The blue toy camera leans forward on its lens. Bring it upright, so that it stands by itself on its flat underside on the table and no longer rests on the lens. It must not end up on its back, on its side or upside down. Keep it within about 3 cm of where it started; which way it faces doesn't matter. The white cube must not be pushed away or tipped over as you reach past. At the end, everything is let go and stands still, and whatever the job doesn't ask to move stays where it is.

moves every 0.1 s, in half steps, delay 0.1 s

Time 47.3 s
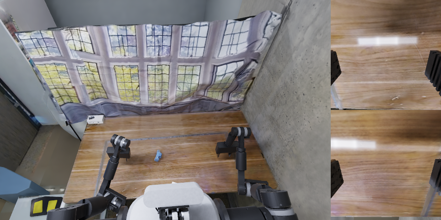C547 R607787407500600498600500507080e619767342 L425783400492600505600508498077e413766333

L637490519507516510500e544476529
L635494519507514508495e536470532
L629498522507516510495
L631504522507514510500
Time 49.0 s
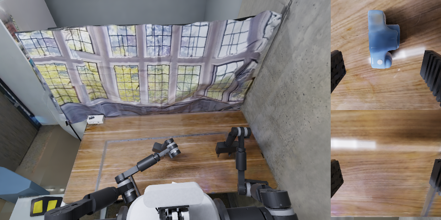C547 R607787407500600498600500507080e619767342 L490790413477595522593528477069e440746348

L495526518
L493540522500498500500
L487544515
L487542509
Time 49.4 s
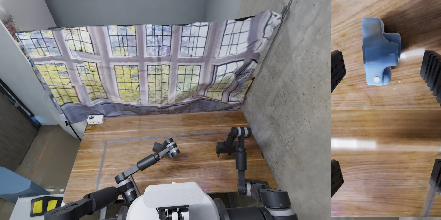C547 R607787407500600498600500507080e619767342 L489796416477595522593528477069e439746348

L490536507e486502505
L490530505e488500505
L490518507502500502491
L496512504500498500491
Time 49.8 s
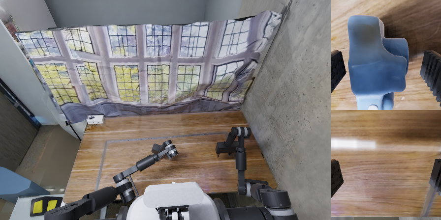C547 R607787407500600498600500507080e619767342 L487803418477595522593528478066e437747349

L498506500500500500467
L498500500500500500469
L500500500500500500486
L500500500500500500488
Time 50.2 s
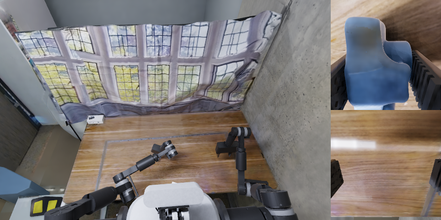C547 R607787407500600498600500507080e619767342 L487805419477595522593528478042e436747349

L500500498500500500488
L500500500500500500488
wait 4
L500498500498500496490
L498496500498500494490
L496496502497500486490
L496496500493500478490
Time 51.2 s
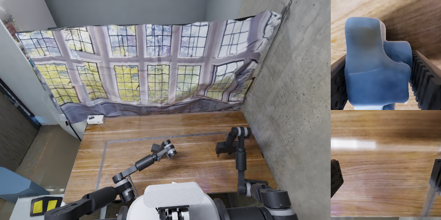C547 R607787407500600498600500507080e619767342 L487804419481596522594524478042e435748348

L490498501494498476490
L490500503496500474490
L490504501495500480490e452510503
L492506499495498486490e457502509
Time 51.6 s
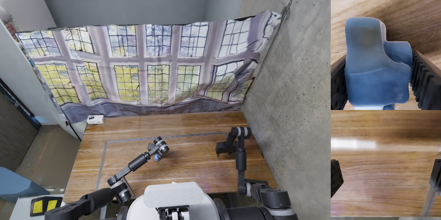C547 R607787407500600498600500507080e619767342 L486804419498598517597506477042e427752347

L490502505498500494490
L494502504
L498500500
hold
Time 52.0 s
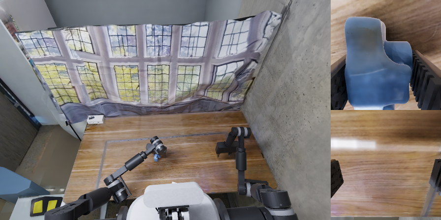C547 R607787407500600498600500507080e619767342 L485804419503599516597501477042e423752348

hold
hold
L500500500500500498518
L500500500500500500518
L500500500500500500508
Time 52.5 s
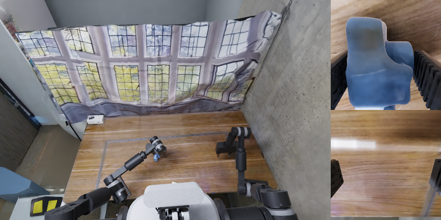C547 R607787407500600498600500507080e619767342 L485804419503599516597501477052e423752348

hold
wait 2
L500494498500500500508
L500488498500500500508
L500466496
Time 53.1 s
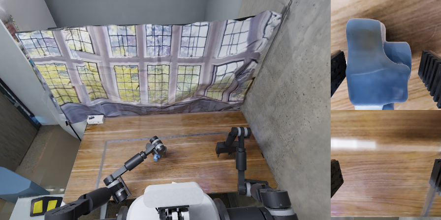C547 R607787407500600498600500507080e619767342 L485804419503599516597500477066e422752348

L499448492
L501434492e489480521
L501428490e486476525
L496432496
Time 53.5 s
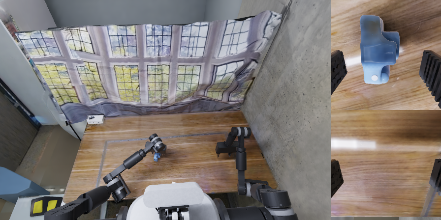C547 R607787407500600498600500507080e619767342 L485794416504599515597500477067e422750350

L498438494
L500458496
L502478500
L500490500
